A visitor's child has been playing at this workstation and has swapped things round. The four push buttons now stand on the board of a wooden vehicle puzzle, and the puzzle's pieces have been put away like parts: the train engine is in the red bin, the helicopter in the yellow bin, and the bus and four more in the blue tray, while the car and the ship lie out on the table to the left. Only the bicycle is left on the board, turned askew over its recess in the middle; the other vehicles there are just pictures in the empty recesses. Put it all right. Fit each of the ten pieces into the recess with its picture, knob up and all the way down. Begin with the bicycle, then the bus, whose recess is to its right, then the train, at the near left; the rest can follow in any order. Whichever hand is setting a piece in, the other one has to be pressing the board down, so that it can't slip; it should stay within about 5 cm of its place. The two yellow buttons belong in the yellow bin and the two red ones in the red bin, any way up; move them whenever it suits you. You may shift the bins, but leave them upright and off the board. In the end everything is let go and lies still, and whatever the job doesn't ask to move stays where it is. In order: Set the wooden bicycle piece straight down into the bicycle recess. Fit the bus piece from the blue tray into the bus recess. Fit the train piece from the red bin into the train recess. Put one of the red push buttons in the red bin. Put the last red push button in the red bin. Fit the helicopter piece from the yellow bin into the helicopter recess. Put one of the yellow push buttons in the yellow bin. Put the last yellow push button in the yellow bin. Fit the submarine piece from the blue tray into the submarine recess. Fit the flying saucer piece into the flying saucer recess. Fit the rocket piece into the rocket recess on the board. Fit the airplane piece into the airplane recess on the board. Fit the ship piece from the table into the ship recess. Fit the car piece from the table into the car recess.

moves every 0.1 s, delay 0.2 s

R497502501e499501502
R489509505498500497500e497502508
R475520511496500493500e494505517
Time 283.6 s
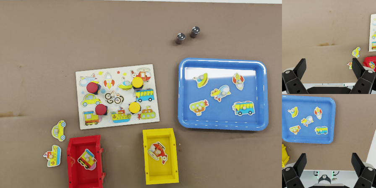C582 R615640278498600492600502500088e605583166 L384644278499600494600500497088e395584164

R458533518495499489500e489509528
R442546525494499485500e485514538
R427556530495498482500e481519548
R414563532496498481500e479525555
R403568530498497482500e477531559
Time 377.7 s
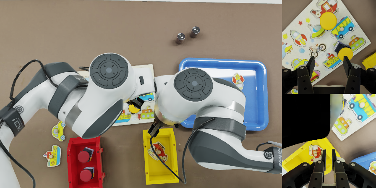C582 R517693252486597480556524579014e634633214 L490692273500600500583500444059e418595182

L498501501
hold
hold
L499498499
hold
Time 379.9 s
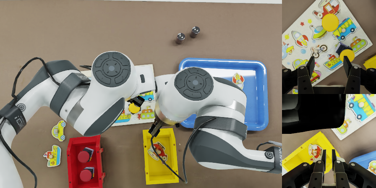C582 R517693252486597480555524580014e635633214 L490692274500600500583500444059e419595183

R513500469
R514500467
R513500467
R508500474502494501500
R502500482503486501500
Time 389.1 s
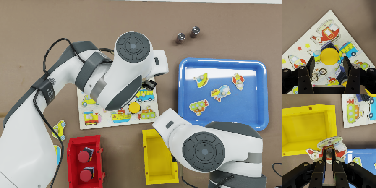C582 R530693241498600501508499600012e646635208 L499702288500600500583500444059e427609196

R514496519498528498490
R514496519497528498490
R514496519497528498490
R514495519497528498490
R513495519498528498490
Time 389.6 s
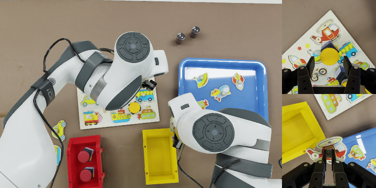C582 R537694250499600501545500589012e648633206 L499702288500600500583500444059e427609196

R513495519498528499490
R513495519498528499490
R514495519498528499490
R514494519498528499490
R513494519497528499490
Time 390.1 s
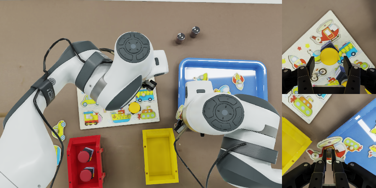C582 R542695259499600501573500569012e649631204 L499702288500600500583500444059e427609196

R513494519497528499490
R512494519497528499490
R512494520498528498490
R512493519498528498490
R512493519498528499490
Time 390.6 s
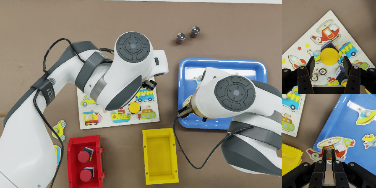C582 R547695266498600501590501543012e650629203 L499702288500600500583500444059e427609196

R512493519498528499490
R512493520498528499490
R513493519498528499490
R512493519498528499490
R507493513498520499490
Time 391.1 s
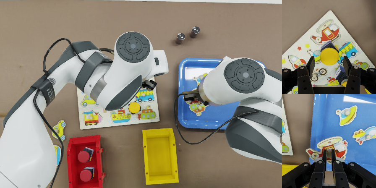C582 R553696274499600501600501509012e649627202 L499702288500600500583500444059e427609196

R506493511498518500490
R504493510498517500490
R504493509497517500490
R502493506497513500490
R500495504498510499490
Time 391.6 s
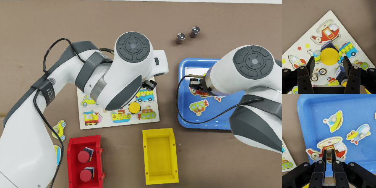C582 R558696281499600501598501481012e649626202 L499702288500600500583500444059e427609196

R498497503498507499490
R498500502498506499490
R498501503498506499490
R497501504498506500490
R496499503498505500490
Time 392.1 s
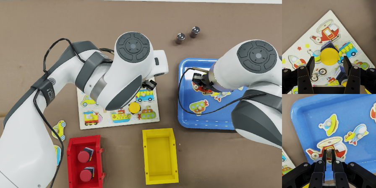C582 R560698283499600501596501473012e648626202 L499702288500600500583500444059e427609196

R495496501498503499490
R494494500
R493493499
R493493499
R493494499
R494494499
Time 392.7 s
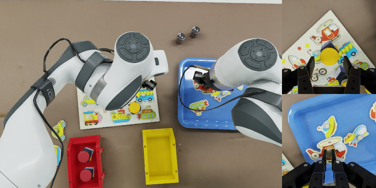C582 R560699284499600501595501470012e648626202 L499702288500600500583500444059e427609196

R497496499
R500498499
R502500498
R503501498
R502502498
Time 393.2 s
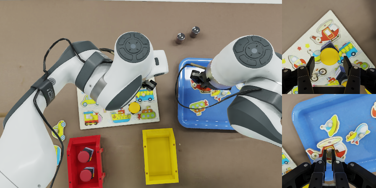C582 R558697284500600500595500469012e645624203 L499702288500600500583500444059e427609196

R501502498
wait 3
L500504501
L500507501
L500511501
L500513501
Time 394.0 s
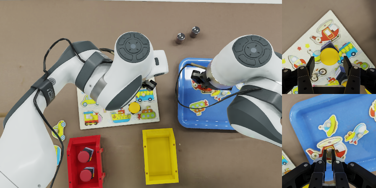C582 R559697284501600499595499469012e645623203 L500702288500600500583500444059e427609197

L500513501
L499512500
R498500499 L499508500
L498504500
L498501499
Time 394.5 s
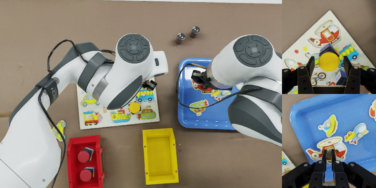C582 R559697284500600499595499468012e645624203 L500706289501600499583499444059e427611198

L497500499
L497500499501500500460
L497500499501500500460
L497500499500500501460
L497499498500500501460
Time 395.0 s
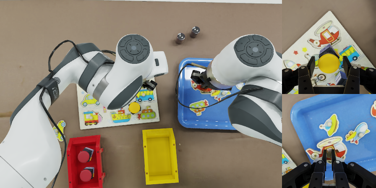C582 R558697284500600499595500469012e646624203 L500707289501600500583499444049e428611198

L497499498500500501460
L497499498500500501460
L497499498
L497499498
L497499498
L497499498
L497486499
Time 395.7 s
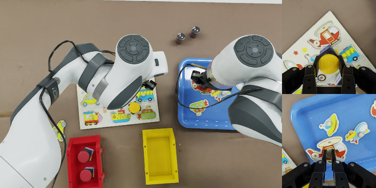C582 R558697284500600499595500469012e646624203 L500707289501600500583499444040e427611198

L498474500
L499456498
L502442496
L506440487
L512443478
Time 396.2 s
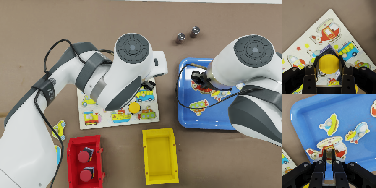C582 R558697284500600499595500469012e646624203 L498699288500600500583500444040e426608195

L517460467
L520475459
L519488453
L517495449
L517496449
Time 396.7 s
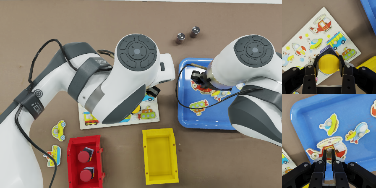C582 R558697284500600499595500469012e646624203 L502684279499600501582501443040e425601188

L517496450
L517495451
L517495451
L517494451
L518494451
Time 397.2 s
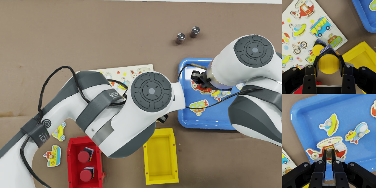C582 R558697284500600499595500469012e646624203 L506684261498600499582501443040e423595179

L518494451
L519494452501499497490
L519494452501499497490
L520494452501499497490
L520494451
